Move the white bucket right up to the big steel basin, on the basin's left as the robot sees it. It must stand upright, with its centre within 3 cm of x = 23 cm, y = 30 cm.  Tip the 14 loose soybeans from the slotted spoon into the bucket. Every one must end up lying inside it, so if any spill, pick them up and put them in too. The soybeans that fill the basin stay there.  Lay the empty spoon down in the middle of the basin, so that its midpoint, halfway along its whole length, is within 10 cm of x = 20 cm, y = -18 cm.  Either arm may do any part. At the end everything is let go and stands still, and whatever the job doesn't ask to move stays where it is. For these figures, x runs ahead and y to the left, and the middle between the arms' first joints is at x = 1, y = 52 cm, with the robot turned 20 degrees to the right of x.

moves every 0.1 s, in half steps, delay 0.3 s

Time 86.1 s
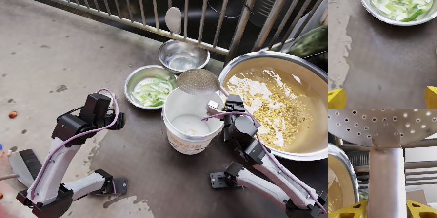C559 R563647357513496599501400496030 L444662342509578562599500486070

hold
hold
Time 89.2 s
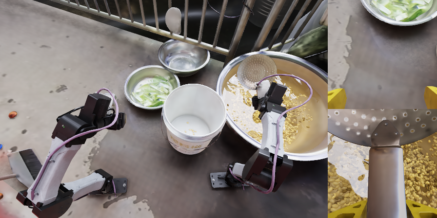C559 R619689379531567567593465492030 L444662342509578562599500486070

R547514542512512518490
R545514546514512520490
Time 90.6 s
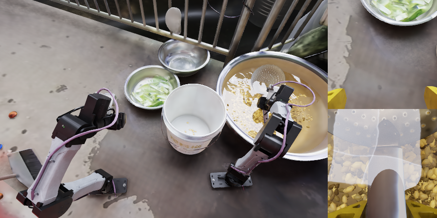C559 R638717391520578560596497471030 L444662342509578562599500486070

R514498520508500501490
R512498520508500499490
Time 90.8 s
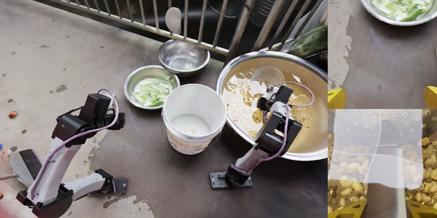C559 R638720391519578559595499470030 L444662342509578562599500486070

R510502517508500499490
R508510515506498501490
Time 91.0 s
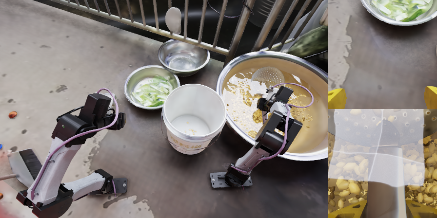C559 R639720391519578559595500470030 L444662342509578562599500486070

R505512511
R503514506
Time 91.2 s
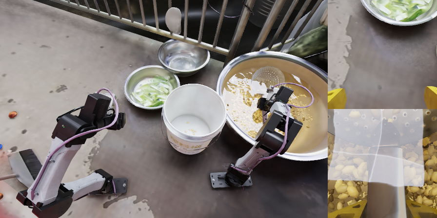C559 R639720392520577561595500469030 L444662342509578562599500486070

R501510504
R501508504
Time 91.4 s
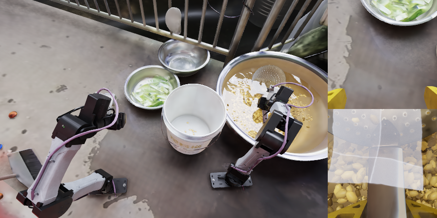C559 R640720393520576562595500469030 L444662342509578562599500486070

R501508504
R501508504
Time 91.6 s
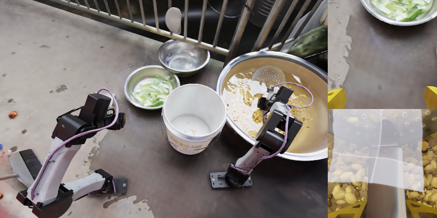C559 R640720393520576562595500469030 L444662342509578562599500486070

R501508504
R499504504
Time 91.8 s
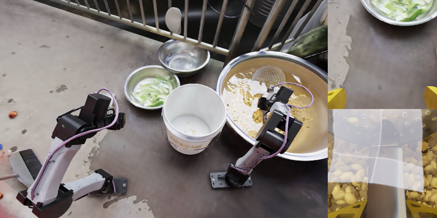C559 R640720393520576562595500470030 L444662342509578562599500486070

hold
R500496502
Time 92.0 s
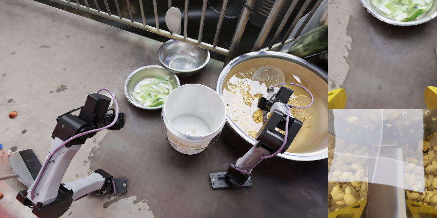C559 R640722393519576562595501470030 L444662342509578562599500486070

R500496502
hold
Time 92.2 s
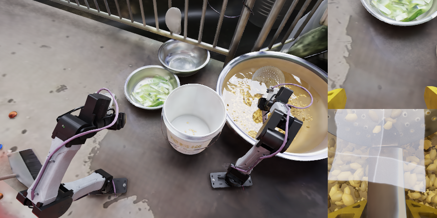C559 R640722393519576562595501470030 L444662342509578562599500486070

R500498500500500498527
R500498500500500498527
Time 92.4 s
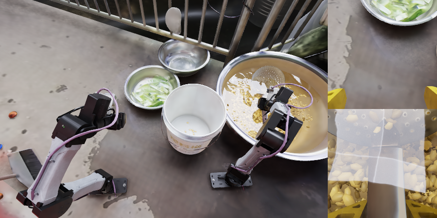C559 R640722393519576562595501470030 L444662342509578562599500486070

R500498500500502498524
R495506491
R493510489494502503500
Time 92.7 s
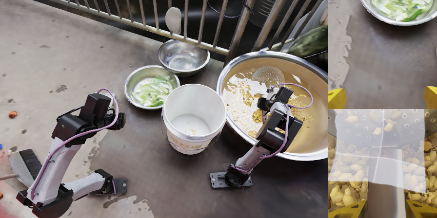C559 R641721395520574564595501470055 L444662342509578562599500486070

R496510487494502503500
R493490479494502503507
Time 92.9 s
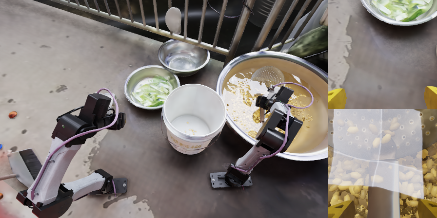C559 R641720395520574565595500470056 L444662342509578562599500486070

R491468473494502503507
R492422469492502503518
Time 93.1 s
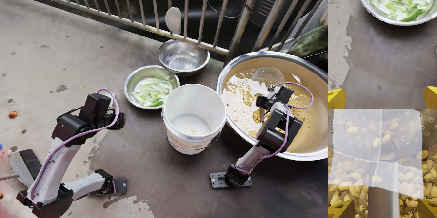C559 R641720395520574565595500470056 L444662342509578562599500486070

R496382467492500501515
R500356468490502501523
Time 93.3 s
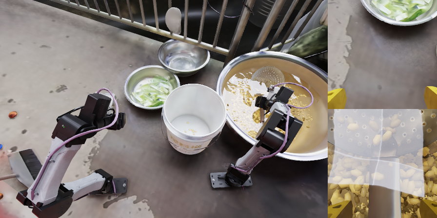C559 R640720393519575563595501470062 L444662342509578562599500486070

R497354463485500504516
R484374452477500509511
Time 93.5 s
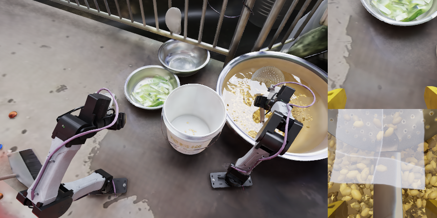C559 R640712392519576562595501470077 L444662342509578562599500486070

R475392440470500512500
R468430435468500514500
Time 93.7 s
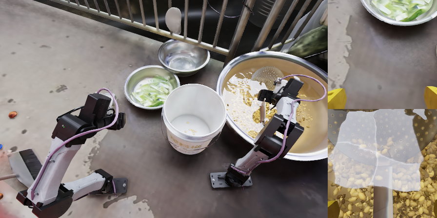C559 R641696392521574564595500470092 L444662342509578562599500486070

R468460437468500516500
R476508451470502516500
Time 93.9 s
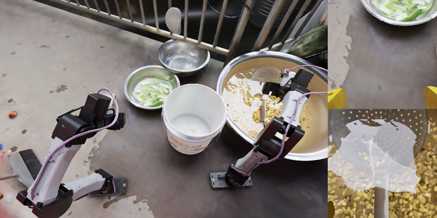C559 R641683391521575563595499470094 L444662342509578562599500486070

R486532464474502513500
R495542477479502509500
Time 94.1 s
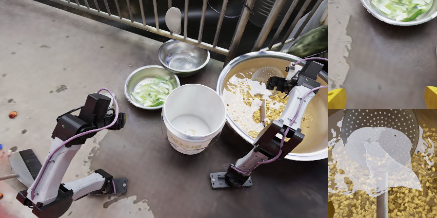C559 R639674388520576561595499470094 L444662342509578562599500486070

R500536486483500506500
R503530492487500504500
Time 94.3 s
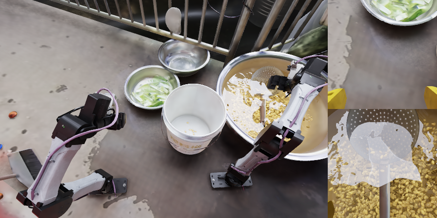C559 R637673385518580558595500470094 L444662342509578562599500486070

R505526495489500505500
R504520497492500503500
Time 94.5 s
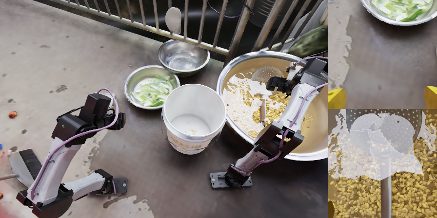C559 R636674384517581556595500470094 L444662342509578562599500486070

R504508499
R502498500
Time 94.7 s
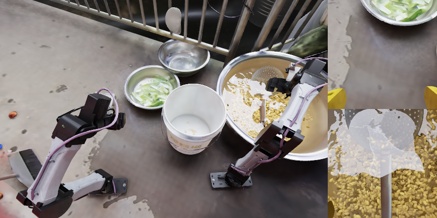C559 R636676384516583554595501470094 L444662342509578562599500486070

R502492500
R502494500
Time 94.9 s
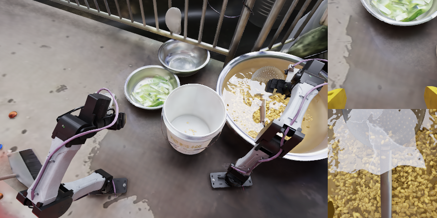C559 R637678383515585551595501470094 L444662342509578562599500486070

hold
hold
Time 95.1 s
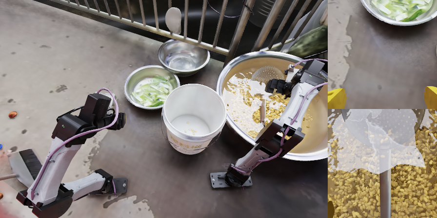C559 R637678383515585551595501470094 L444662342509578562599500486070

hold
hold
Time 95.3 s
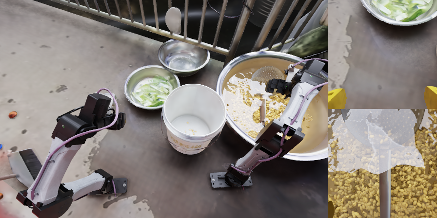C559 R637678383516584551595501470094 L444662342509578562599500486070

hold
hold
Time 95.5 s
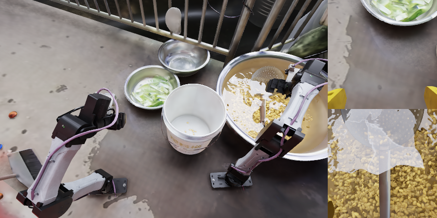C559 R637678383516584551595500470094 L444662342509578562599500486070

hold
hold
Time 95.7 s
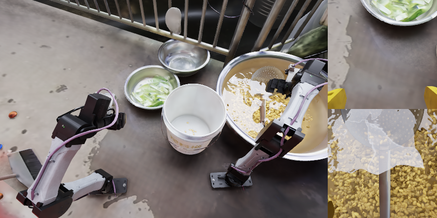C559 R637678383516584551595500470094 L444662342509578562599500486070

hold
hold
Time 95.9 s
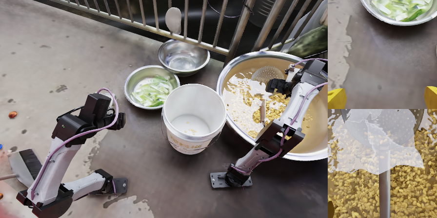C559 R637678383516584551595500470094 L444662342509578562599500486070

hold
hold
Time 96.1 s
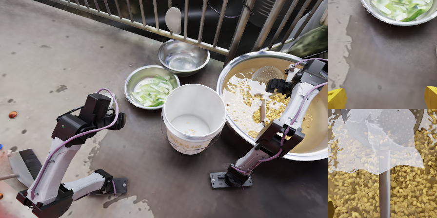C559 R637678383516584551595500470094 L444662342509578562599500486070

hold
hold
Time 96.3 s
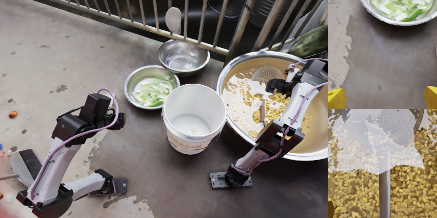C559 R637678383516584551595500470094 L444662342509578562599500486070

hold
hold
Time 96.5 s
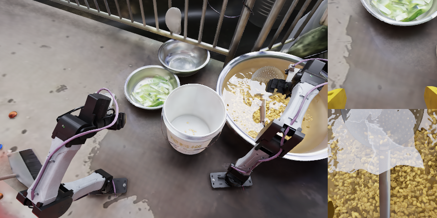C559 R637678383516584551595500470094 L444662342509578562599500486070

done
